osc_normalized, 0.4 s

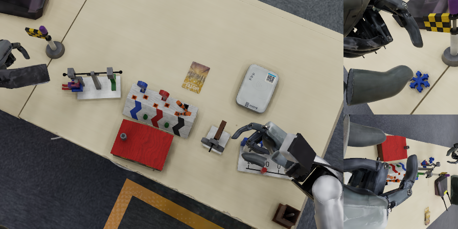R 384 -43 275, -81 58 -11, 52 78 35, 34, tips -53 145 34, -14 184 84, -19 121 31, -40 123 35, -59 115 34. L 361 529 137, 14 -28 -95, -88 -48 1, 33, tips 44 -119 89, 41 -157 121, 16 -111 61, -1 -116 67, -23 -112 66. Camera 140 -5 1228, 25 13 -96, 47 -88 0

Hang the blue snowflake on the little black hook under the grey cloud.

[0.000, 0.000, 0.000, 0.000, 0.000, 0.000, -0.21, 0.000, 0.000, 0.000, 0.000, 0.000, 0.000, 0.000, 0.000, 0.000, 0.000, 0.000, 0.000, 0.000, 0.000, 0.000, -0.020, 0.218, -0.285, 0.052, 0.010, 0.048, 0.15, 0.000, 0.000, 0.000, 0.000, 0.000, 0.000, 0.000, 0.000, 0.000, 0.000, 0.000, 0.000, 0.000, 0.000, 0.000]
